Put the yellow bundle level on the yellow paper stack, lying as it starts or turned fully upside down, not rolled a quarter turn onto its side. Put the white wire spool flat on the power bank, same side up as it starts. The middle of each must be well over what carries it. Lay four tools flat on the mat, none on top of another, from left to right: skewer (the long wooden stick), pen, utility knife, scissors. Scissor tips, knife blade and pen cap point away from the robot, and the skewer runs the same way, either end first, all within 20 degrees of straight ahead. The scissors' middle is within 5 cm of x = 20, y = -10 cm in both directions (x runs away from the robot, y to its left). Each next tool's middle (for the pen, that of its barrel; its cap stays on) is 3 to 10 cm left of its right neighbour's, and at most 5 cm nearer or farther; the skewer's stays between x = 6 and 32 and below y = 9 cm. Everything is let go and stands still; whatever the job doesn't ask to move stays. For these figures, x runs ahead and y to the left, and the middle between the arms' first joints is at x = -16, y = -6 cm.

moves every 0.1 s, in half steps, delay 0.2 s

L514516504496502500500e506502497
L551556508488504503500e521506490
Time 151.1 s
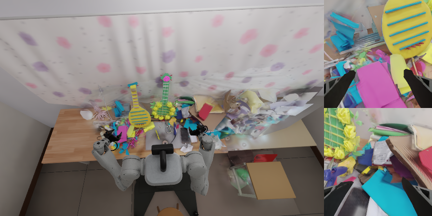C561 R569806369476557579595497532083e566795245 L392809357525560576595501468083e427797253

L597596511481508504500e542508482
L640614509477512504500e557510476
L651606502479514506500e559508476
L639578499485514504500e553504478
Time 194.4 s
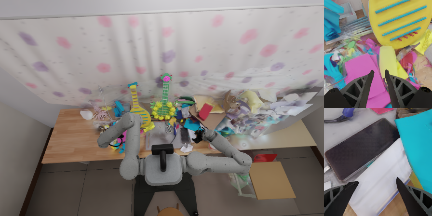C561 R574839353459587528557500582065e620733274 L402810358520579558594500467023e449711338

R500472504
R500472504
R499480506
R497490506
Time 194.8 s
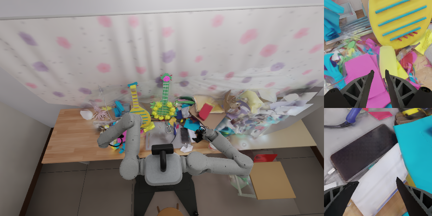C561 R574834353459587528557500582065e620733271 L402810358520579558594500467023e449711338

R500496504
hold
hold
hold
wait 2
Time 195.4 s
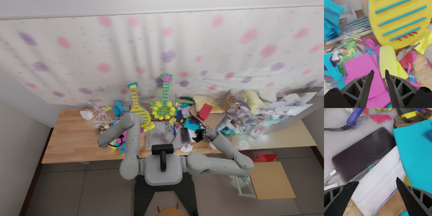C561 R573833353459586529557500582065e620733271 L402810358520579558594500467023e449711338

hold
R473508487498492498500e501502510
R408524456494472497500e500508532
R331536409494450497500e500516558
R292530364496436500500e496520572
R292508338496434504500e492522574
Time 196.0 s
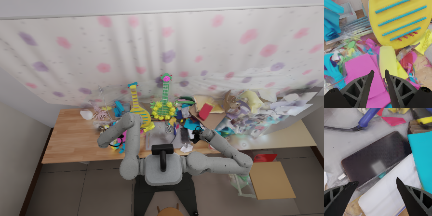C561 R557837346457588520542499591065e620734277 L402810358520579558594500467023e449711338

R331488351499444508500e489518565
R395482398501464508500e491508543
R459490455500486504500e496502518
R491498489
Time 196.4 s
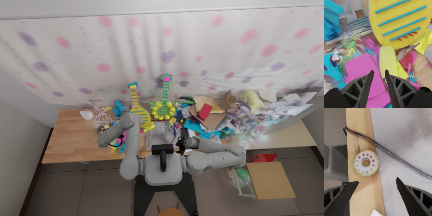C561 R524836319450587502505500600065e619737288 L402810358520579558594500467023e449711338

hold
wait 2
R492512499500500500509
R486522498500500500509
R486528496498498500505
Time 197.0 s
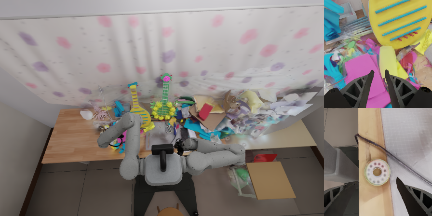C561 R522837318450586502504500600069e618738291 L402810358520579558594500467023e449711338

R486528496
R494518499
R494516497
R492518499
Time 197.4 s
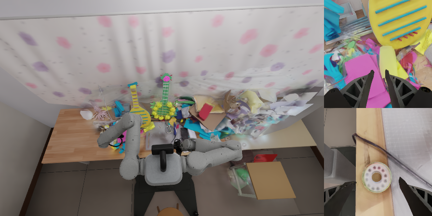C561 R520841318450587501503500600073e616740297 L402810358520579558594500467023e449711338

R492518497
R496512498
R496510498
R496510500
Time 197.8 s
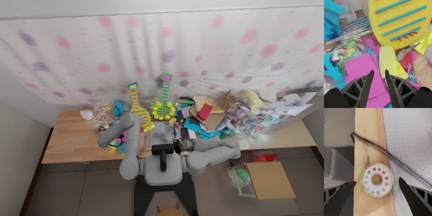C561 R518844318450587501503500600073e615742300 L402810358520579558594500467023e449711338

R496510500
R496510500
R494510499
R496510500
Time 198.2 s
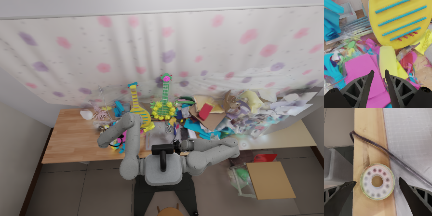C561 R517846318450587501503500600073e614743302 L402810358520579558594500467023e449711338

R498506500
hold
hold
hold
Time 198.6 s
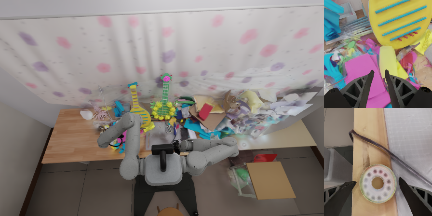C561 R517847318450587501503500600073e613744303 L402810358520579558594500467023e449711338

R500500502500502500460
R500500502500502500460
R500500500500500500460
R500500500500500500460
R500500500500500500460
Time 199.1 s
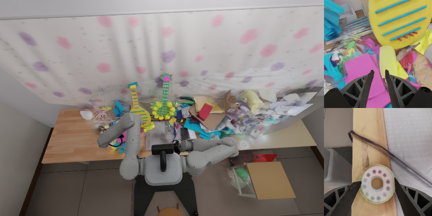C561 R517847318450587501503500600055e613744303 L402810358520579558594500467023e449711338

R500500500500500500460
R500488500
R500476500
R502466504
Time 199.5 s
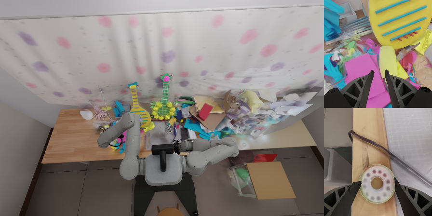C561 R517847318450587501503501600055e614743302 L402810358520579558594500467023e449711338

R504462504
R515458510
R527454515
R532456520
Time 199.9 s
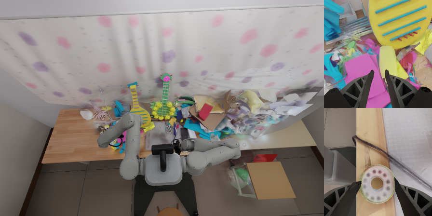C561 R519840318450587500503501600055e616740297 L402810358520579558594500467023e449711338

R530458519
R515474514
R501488508
R498496502
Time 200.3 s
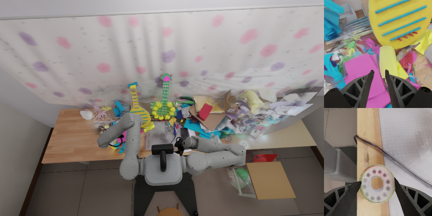C561 R524833321450587501503501600055e619737288 L402810358520579558594500467023e449711338

hold
hold
R525504527500510498490e504496486
R593516587501538494490e507492456
R676524642499572492490e508490424
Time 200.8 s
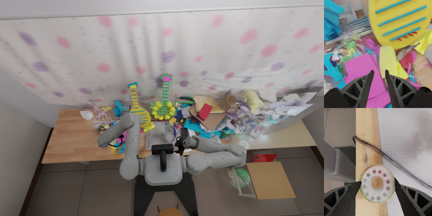C561 R526832322450587502505501600055e619736284 L402810358520579558594500467023e449711338

R731516654500588496490e504496408
R725498629506584503490e500506411
R658492580506558505490e497510439
R571496530502524500490e499506476
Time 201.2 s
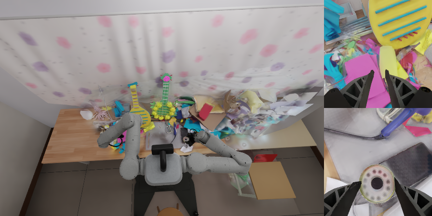C561 R565835350459587528557501582055e620735273 L402810358520579558594500467023e449711338

R515498506
hold
hold
hold
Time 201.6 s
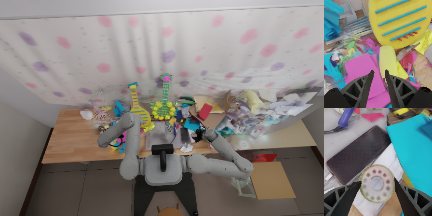C561 R574834354462587533565500576055e620736267 L402810358520579558594500467023e449711338

hold
R500512500
R500518500
R500520500
R500514498
R502512498
